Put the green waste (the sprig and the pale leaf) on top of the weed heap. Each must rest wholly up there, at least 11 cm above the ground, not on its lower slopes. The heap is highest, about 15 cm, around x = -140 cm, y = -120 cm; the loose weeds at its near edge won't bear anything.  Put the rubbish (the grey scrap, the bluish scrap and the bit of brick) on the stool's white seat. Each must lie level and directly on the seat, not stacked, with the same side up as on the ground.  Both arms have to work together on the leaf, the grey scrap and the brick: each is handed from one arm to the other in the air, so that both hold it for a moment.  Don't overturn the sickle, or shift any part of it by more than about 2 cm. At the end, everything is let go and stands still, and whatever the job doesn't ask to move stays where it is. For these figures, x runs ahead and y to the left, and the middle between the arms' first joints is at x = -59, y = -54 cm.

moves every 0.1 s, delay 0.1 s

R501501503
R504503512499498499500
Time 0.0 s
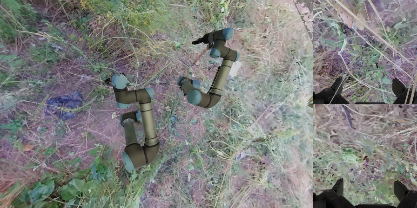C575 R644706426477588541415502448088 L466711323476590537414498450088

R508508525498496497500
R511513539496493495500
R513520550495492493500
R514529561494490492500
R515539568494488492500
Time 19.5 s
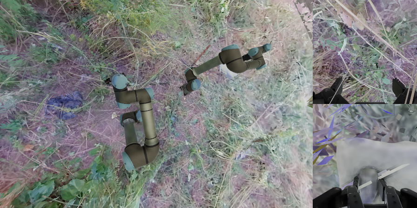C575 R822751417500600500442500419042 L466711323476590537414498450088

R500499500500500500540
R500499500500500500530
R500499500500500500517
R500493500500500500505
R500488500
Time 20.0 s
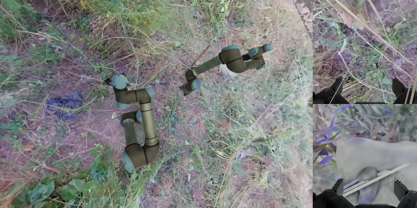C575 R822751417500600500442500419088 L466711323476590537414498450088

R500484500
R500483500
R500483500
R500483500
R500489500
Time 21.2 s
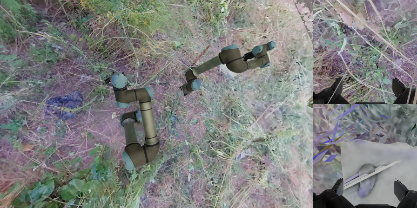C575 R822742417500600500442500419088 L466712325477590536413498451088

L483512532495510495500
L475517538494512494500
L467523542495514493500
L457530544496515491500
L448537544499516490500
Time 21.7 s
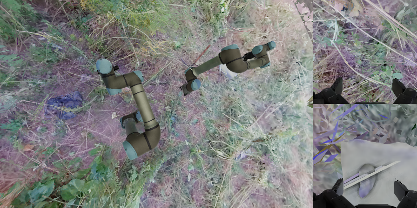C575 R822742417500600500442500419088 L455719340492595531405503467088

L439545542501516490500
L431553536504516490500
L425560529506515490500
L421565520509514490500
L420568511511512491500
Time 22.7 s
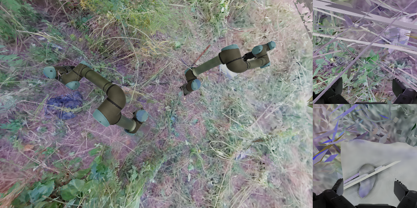C575 R822742417500600500442500419088 L392773356531582548405528512088

L467537486508502499500
L480523491505502500500
L491511496
L498503500
hold
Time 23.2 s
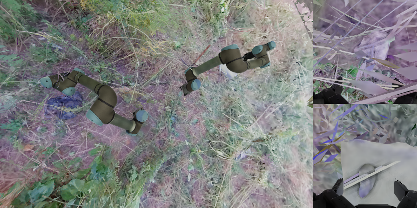C575 R822742417500600500442500419088 L381786351533577555406528518088

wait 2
L499501501498499499500
L498504504493497499500
L496509508487493499500
L494512512481490499500
L492512514476486500500
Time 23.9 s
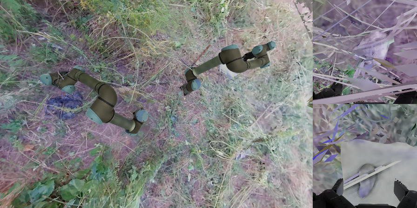C575 R822742417500600500442500419088 L380788353531582548405530510088

L490510516474483502500
L489506517473481505500
L487502518475480507500
L487498518477480509500
L487495516481481511500
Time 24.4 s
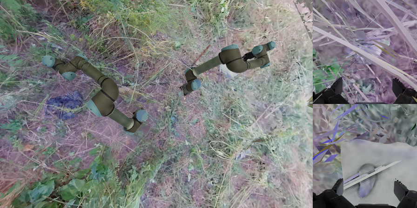C575 R822742417500600500442500419088 L375790361516597519406521472088

L489492514484483511500
L491492511488487509500
L495495508493492506500
L498498503497497503500
hold
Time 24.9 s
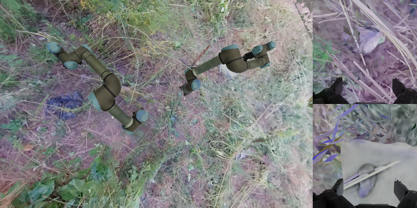C575 R822742417500600500442500419088 L371788366500600500413500450088

hold
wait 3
L500499500500498500500
L500500500500495500500
L500501500500492500500
L500501500500490500500
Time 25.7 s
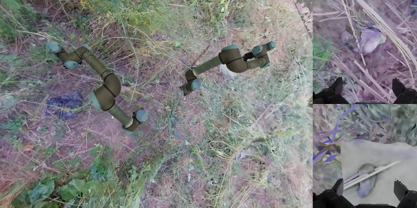C575 R822742417500600500442500419088 L371788366500600500415500447088

L500502500500488500500
L500502500500486500500
L500503500500484500500
L500504500500482500500
L500504500500481500500
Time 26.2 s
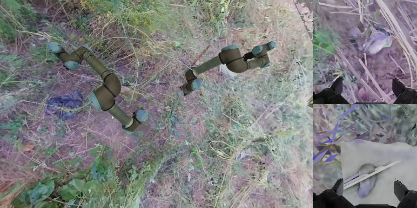C575 R822742417500600500442500419088 L371788366500600500429500430088

L501505500500479500500
L501505500500477500500
L501506500500475500500
L500505500500475500500
L501505500500474500500
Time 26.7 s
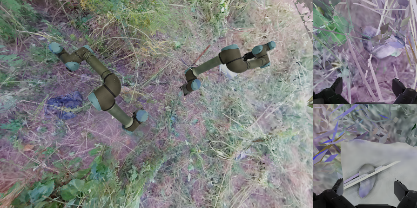C575 R822742417500600500442500419088 L371790366500600500458500409088

L501506500500473500500
L501507500500471500500
L500506500500471500500
L501506499500470500500
L501507499499470499500
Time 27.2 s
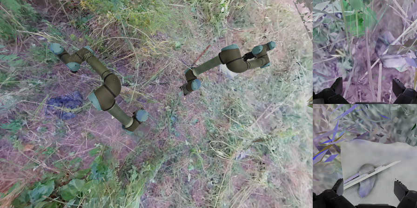C575 R822742417500600500442500419088 L371792366500600500501500400088

L501507499500470499500
L500506500500470500500
L501507500500470500500
L501505499500470500500
L501505500500470500500
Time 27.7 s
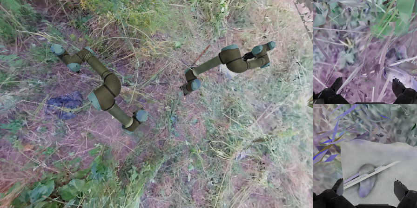C575 R822742417500600500442500419088 L372794366500600499548499412088

L501506500500471500500
L501504500500471500500
L501506499500472500500
L501506499500472500500
L501505500500474500500
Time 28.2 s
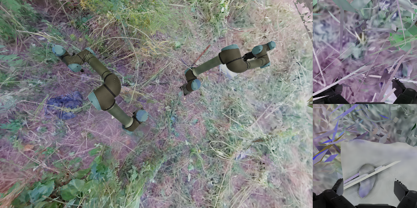C575 R822742417500600500442500419088 L372796366500600500582500443088

L501505500500475500500
L501506500500476500500
L500506500500477500500
L501506500500479500500
L501505500499481500500
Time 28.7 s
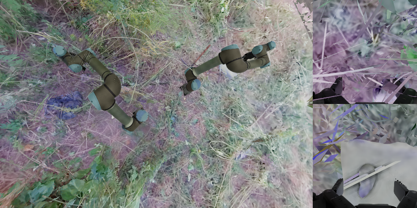C575 R822742417500600500442500419088 L372797366500600500598500479088

L501505499499483500500
L500504499500485500500
L500504500500486500500
L500504500500488500500
L500503500500491500500
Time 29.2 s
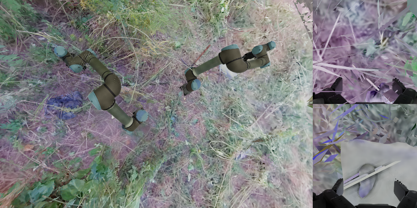C575 R822742417500600500442500419088 L373798365500600499600500504088

L500503500500494500500
L500503500500496500500
hold
hold
hold
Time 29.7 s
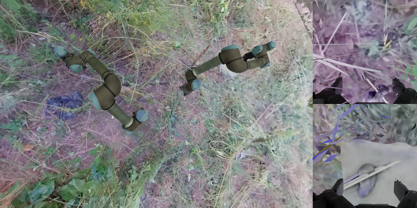C575 R822742417500600500442500419088 L373799365500600500599500512088

hold
hold
hold
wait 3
L500505500500500500475
L501510500500501500475
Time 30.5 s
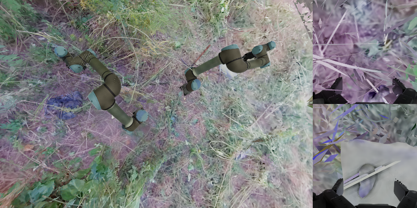C575 R822742417500600500442500419088 L373799365500600500599500512087

L501514499500501500476
L501514499500501499492
L500513499
L500513500
L499512500
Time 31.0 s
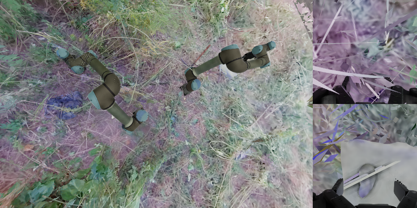C575 R822742417500600500442500419088 L373805365501600499599500511063

L500514499
L500512499
L500510500
L499505500
L500502500
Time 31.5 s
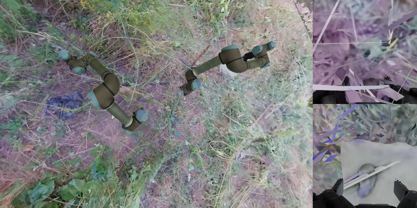C575 R822742417500600500442500419088 L373810365500600499599500511063

L500500499500500500460
L500500499500500500460
L500499500500500500460
L499499500500500500460
L499499500500500500460
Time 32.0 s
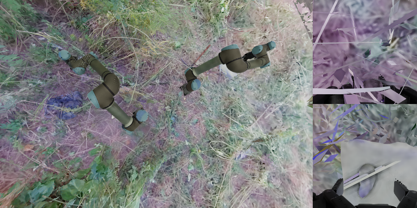C575 R822742417500600500442500419088 L373811365501600499599500511042

L499499500500500500460
L500500500500500500460
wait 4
L500494500
L500488500
L500483500
L499481501
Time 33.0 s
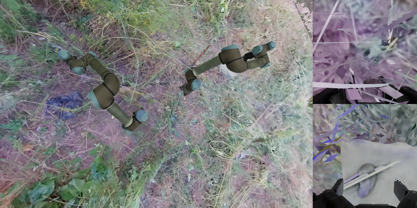C575 R822742417500600500442500419088 L373809365501600499599499511042

L499481500
L499480500
L500480500
L500481501
L500487501
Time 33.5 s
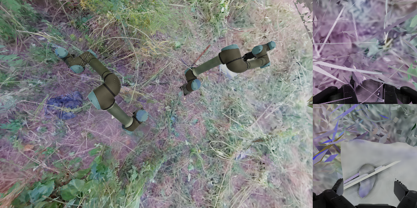C575 R822742417500600500442500419088 L373801365501600499599499511042

L499493501
L499497501
L499497501
L500498500
hold
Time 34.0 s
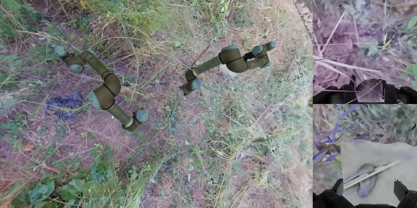C575 R822742417500600500442500419088 L373799365501600499599500511042

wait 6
L501499502500501500490
L505497508501505500490
L512495518501510501490
L520491528502516501490
L527490535502521501490
L532487541503526500490
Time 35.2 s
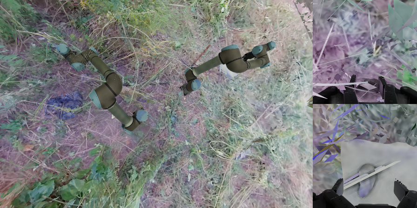C575 R822742417500600500442500419088 L378797372500600501600500497042

L539486547503530500490
L544483551503533501490
L550481553504536502490
L555480554504538502490
L561480554505540502490
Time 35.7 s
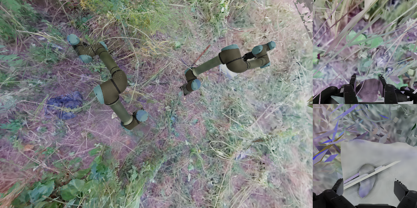C575 R822742417500600500442500419088 L397790394500600506586503449042

L565480554504541502490
L567478552505541502490
L569478549504541503490
L570478545505540503490
L570479542505539503490
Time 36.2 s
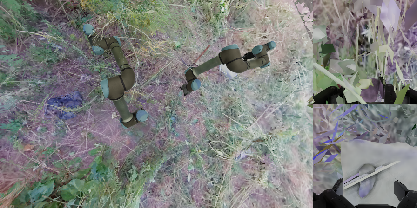C575 R822742417500600500442500419088 L427780418503599512537510408042

L567479537505537503490
L565480532505535503490
L560482527505533503490
L555484523505529502490
L547487518504525502490
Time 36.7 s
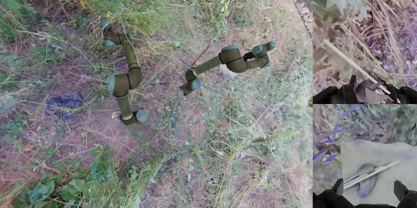C575 R822742417500600500442500419088 L457772433507598518481519404042

L539489514503520502490
L529493510502515502490
L518495506502509501490
L508497503501503500490
L502499501
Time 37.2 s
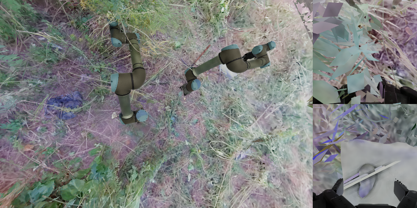C575 R822742417500600500442500419088 L471768438509598520457522413042

hold
hold
hold
L503500501500502500490
L510498503500505500490
L520495506501510501490
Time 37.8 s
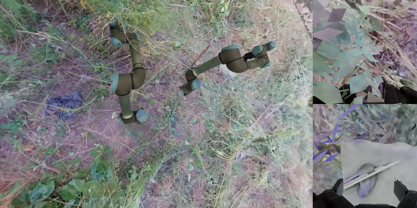C575 R822742417500600500442500419088 L472767438509598520456522413042

L532493509503516502490
L542490511504521502490
L551486511505525503490
L559483512505529503490
L566481511506532504490
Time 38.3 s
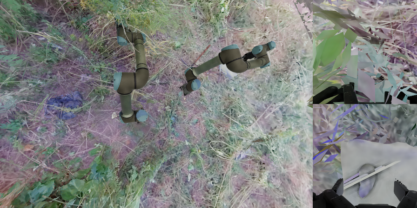C575 R822742417500600500442500419088 L489763443512597521431524431042

L572480510507535504490
L576479507508537504490
L580478504508539504490
L582478501509540504490
L584476498510540504490
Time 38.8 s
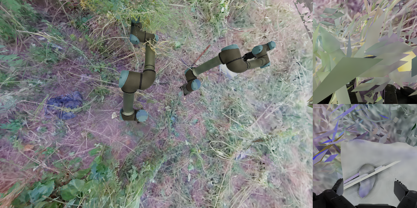C575 R822742417500600500442500419088 L523755446519595523404524483042

L583477494510540504490
L581478491510539504490
L578478488510538504490
L574478486511536503490
L569479484510533503490
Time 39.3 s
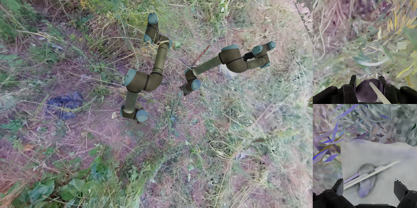C575 R822742417500600500442500419088 L561745443528593523413515546042

L563481483510530502490
L556484484508527502490
L547485485508524502490
L537489487506519502490
L527491489505514501490
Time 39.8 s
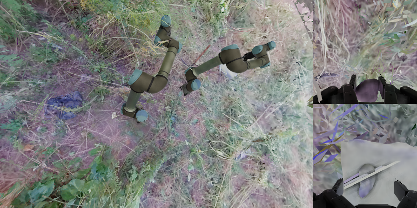C575 R822742417500600500442500419088 L587737436535591521442503581042

L517495493503508500490
L507497497501504500490
L502499499
hold
hold
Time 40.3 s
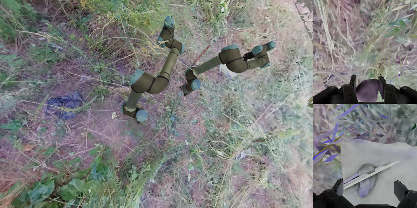C575 R822742417500600500442500419088 L593735433537591521450500587042

hold
R482497517501497501500
R435491554503490502500
R374485592505481505500
R400488569504485504500
R385488561504484505500
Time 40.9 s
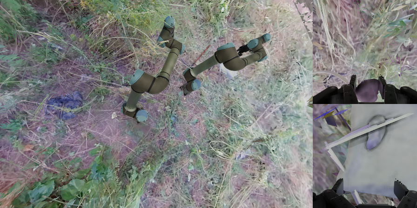C575 R795739438497600503454501411088 L593735433537591521450500587042

R379491549504484506500
R394492541503486505500
R440496518501492503500
R479499506
R483499504
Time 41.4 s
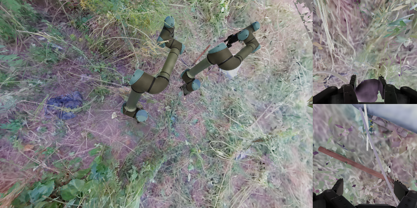C575 R756735455489599506471503404088 L593735433537591521450500587042

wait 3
R493500503500499500500
R474498513501496501500
R445496525501492503500
R414493534502487505500
R388491535501484506500
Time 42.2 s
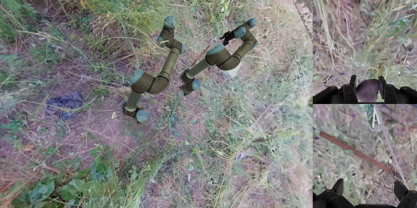C575 R741734461486599506479503402088 L593735433537591521450500587042

R366489531501481507500
R350488520500479508500
R340487505500477509500
R397492497500485506500
R397491486499485506500
